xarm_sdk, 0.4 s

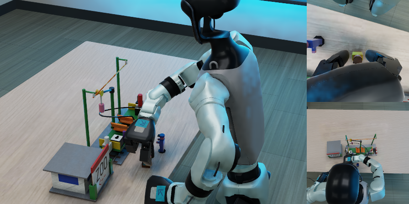R 188 53 26, -18 -3 -98, -27 96 2, 32, tips -12 62 127, -11 101 125, -47 42 56. L 60 184 59, -6 -82 -57, 100 -7 -1, 0, tips 8 76 122, 7 83 124, 46 40 54. Camera -291 1056 861, 37 -79 -50, -91 -42 0
right.set_servo_cartesian([187.6, 53.4, 26.1, 178.6, -10.4, -163.9])
right.set_gripper_position(282)
right.move_thumb(-11.6, 61.5, 126.6)
right.move_index(-11.3, 101.1, 124.7)
right.move_middle(-46.9, 42.4, 55.6)
left.set_servo_cartesian([59.9, 184.0, 59.0, -179.5, 55.2, 86.6])
left.set_gripper_position(0)
left.move_thumb(8.2, 76.5, 122.3)
left.move_index(7.3, 82.9, 124.2)
left.move_middle(45.7, 39.5, 54.3)

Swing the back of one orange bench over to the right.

right.set_servo_cartesian([183.2, 55.1, 72.1, 178.5, -10.4, -163.1])
right.set_gripper_position(345)
right.move_thumb(-11.5, 61.9, 126.5)
right.move_index(-11.1, 100.5, 124.5)
left.set_servo_cartesian([60.0, 184.2, 59.0, -179.4, 55.3, 86.6])
left.move_index(7.4, 83.0, 124.3)
left.move_middle(45.7, 39.5, 54.2)
